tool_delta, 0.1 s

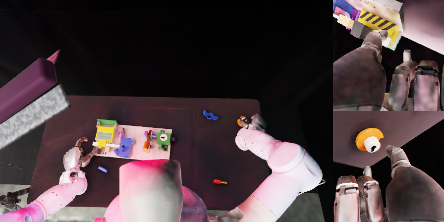R 414 1130 448, -11 90 41, -97 -1 -25, 49, tips -56 -60 201, -53 -120 202, -28 -74 101, -8 -76 93, 11 -84 84. L -394 1158 324, 40 63 67, -73 -22 65, 48, tips -53 67 197, -51 125 197, -28 79 96, -7 80 91, 12 87 82. Camera 1201, 0 91 41, 100 0 0

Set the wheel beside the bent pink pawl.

R506502529500501501499i500500500r500500500 L500500500500500500502t500500500i500500500r500500500
